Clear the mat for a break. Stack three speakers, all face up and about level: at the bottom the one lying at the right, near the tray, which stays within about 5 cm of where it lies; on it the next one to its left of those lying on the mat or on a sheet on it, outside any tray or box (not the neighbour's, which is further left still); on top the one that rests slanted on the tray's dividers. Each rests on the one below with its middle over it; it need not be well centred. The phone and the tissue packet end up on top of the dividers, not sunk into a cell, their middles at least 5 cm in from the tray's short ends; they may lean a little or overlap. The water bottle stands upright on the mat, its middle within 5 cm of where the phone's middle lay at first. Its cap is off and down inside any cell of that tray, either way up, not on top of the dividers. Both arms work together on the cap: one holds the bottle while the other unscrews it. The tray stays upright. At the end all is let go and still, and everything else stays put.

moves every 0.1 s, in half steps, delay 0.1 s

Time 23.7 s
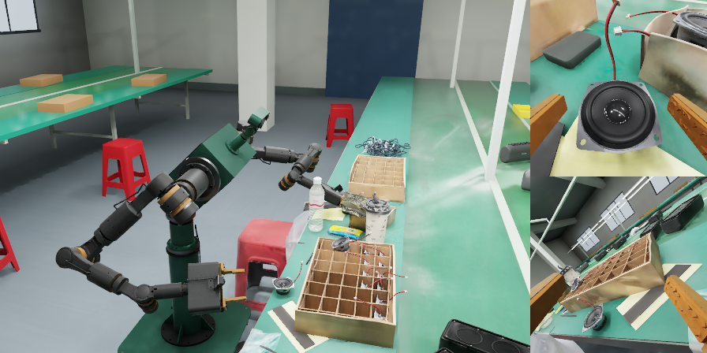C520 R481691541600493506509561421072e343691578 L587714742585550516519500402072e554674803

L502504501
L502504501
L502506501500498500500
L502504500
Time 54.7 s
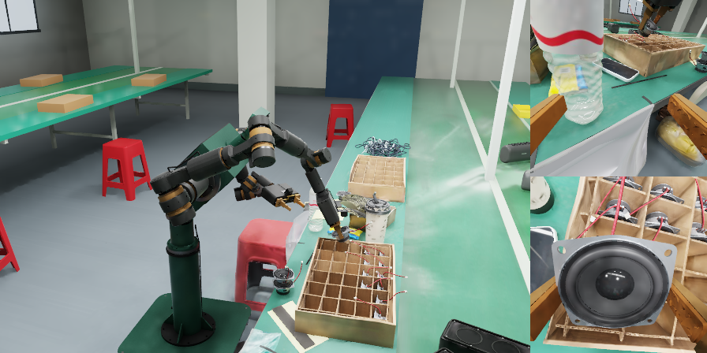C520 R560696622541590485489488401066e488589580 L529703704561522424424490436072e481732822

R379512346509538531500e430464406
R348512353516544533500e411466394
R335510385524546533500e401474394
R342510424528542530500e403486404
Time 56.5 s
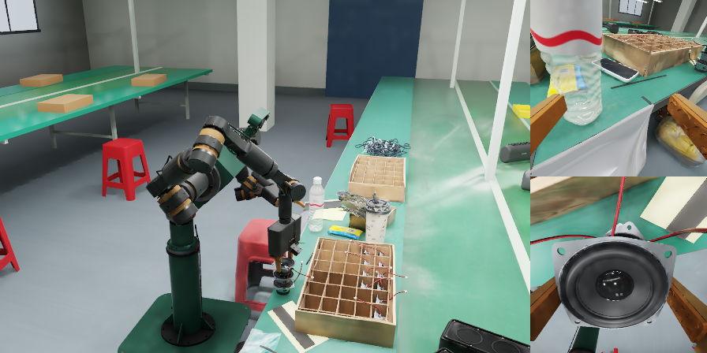C520 R511703585500600500446500416066e462583549 L529703703561522424424490436072e482732821

R500504500500500500514
R500500500500500502507
hold
hold
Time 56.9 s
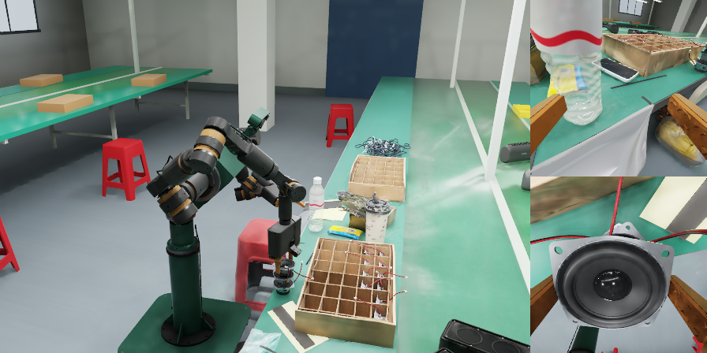C520 R511704585500600500446500416072e462583549 L529703703561522424424490436072e482732821

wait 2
R500488500
R500476502
R502474501
R502472500
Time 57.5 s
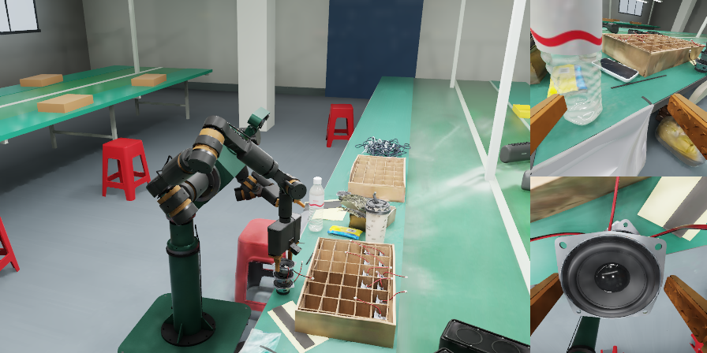C520 R511701585499600500447499415072e461583549 L529703703561522424424490436072e482732821

R500484500
R502488501500500498495
R502484500500500498495
R500490500500500500489
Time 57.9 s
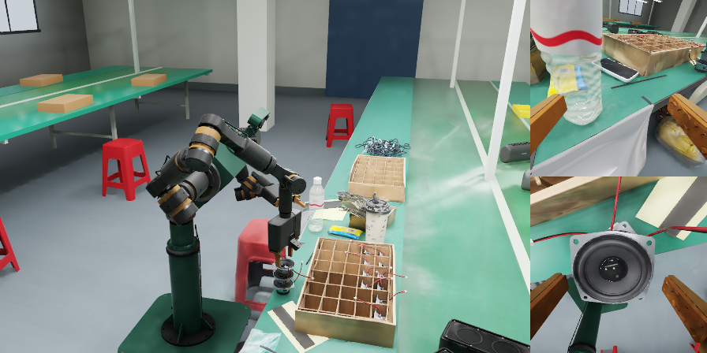C520 R511697585500600500447500416068e458582549 L529703703561522424424490436072e482732821

R500498502500500500489
R500500500500500500489
R500500500500500500489
R500500500500500500489
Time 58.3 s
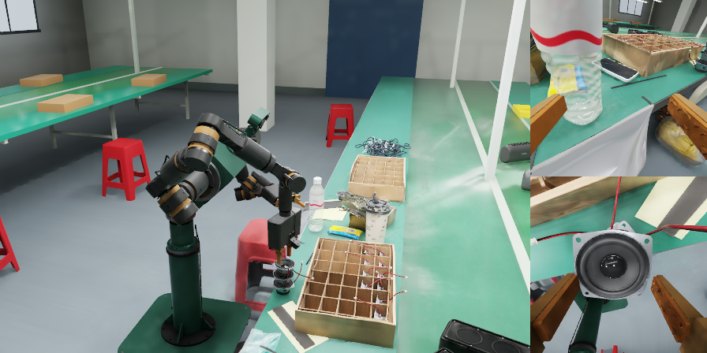C520 R511697585500600500446500416050e458581549 L529703703561522424424490436072e482732821

R500500500500500500489
R500500500500500500489
R500500502500500500489
R502500501500500500489
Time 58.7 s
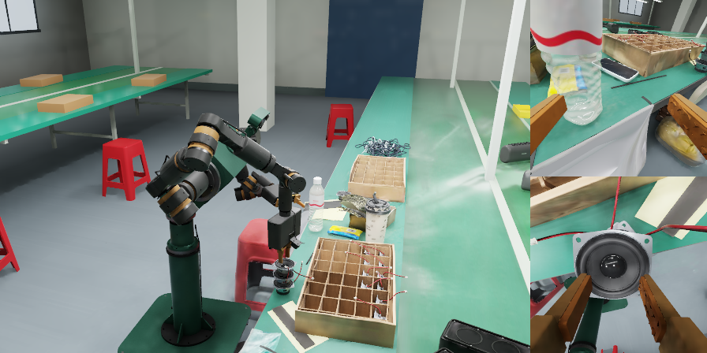C520 R511697585500600500446500416030e458581549 L529703703561522424424490436072e482732821

R500500500500500500489
R500500500500500500489
R500500500500500500489
R500500500500500500492
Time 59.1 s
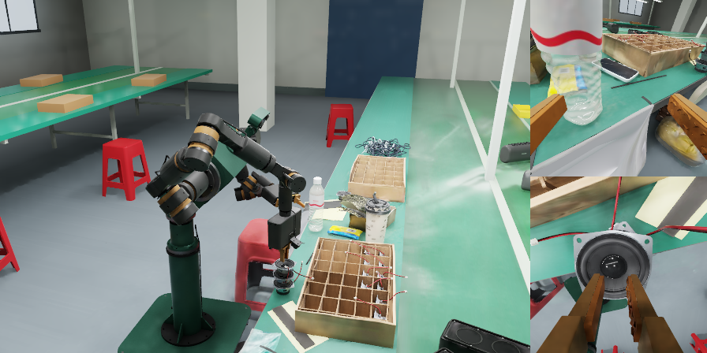C520 R511697585500600500446500416013e458581549 L529703703561522424424490436072e482732821

R500500500500500500494
R500500500500500500495
hold
hold
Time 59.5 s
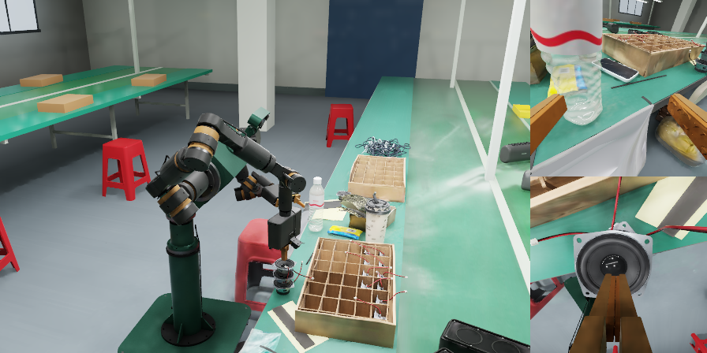C520 R511697585500600500446500416000e459581549 L529703703561522424424490436072e482732821

hold
R508500500496496501500e508498508
R526498498488482501500e529498526
R550498502479462499500e550498545
R571498513473446500500e572502567
R590496530466434504500e587510588
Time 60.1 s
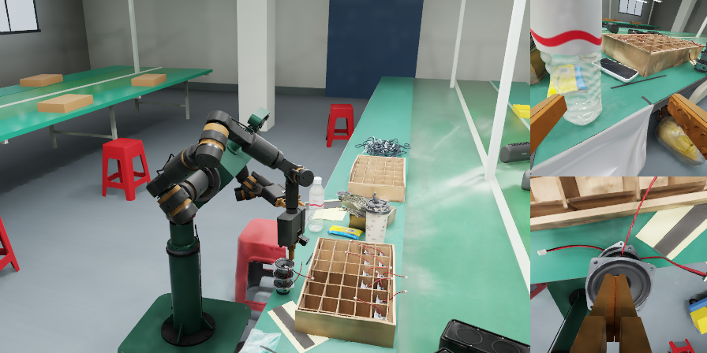C520 R519696585501599488465490407000e466581557 L529703703561522424424490436072e482732821

R602496555464426505500e596520606
R606498587465422507500e595532619
R600500613465422509500e589544628
R590504639467422510500e577552631
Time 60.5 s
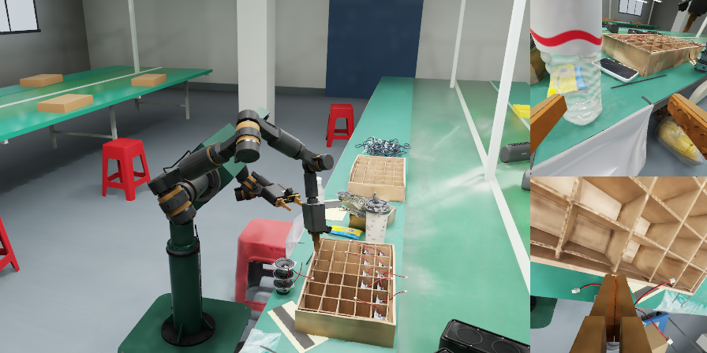C520 R544694602513592462528460413000e487588583 L529703703561522424424490436072e482732821

R571508654472426511500e562558629
R547512659476434510500e544558623
R526510648480444509500e528554608
R511510629486456510500e517546588
